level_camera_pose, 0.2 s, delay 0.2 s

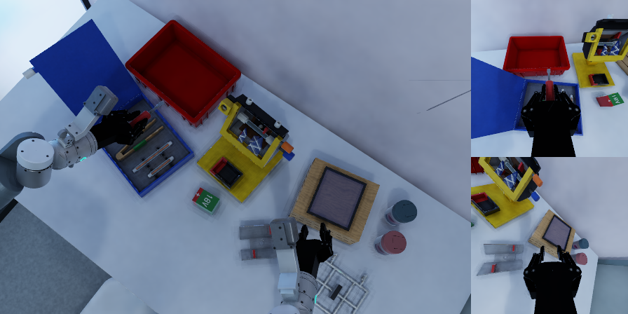R 164 899 111, 30 62 72, 88 -47 4, 34. L -219 908 365, 58 58 57, 71 -1 -71, 20. Camera 1030, 0 96 29, 100 0 0
R541725278530562572588453504034 L445727341558558557571499429020

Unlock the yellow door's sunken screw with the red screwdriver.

R539723283527557578583445512034 L456718341562563547564494423000
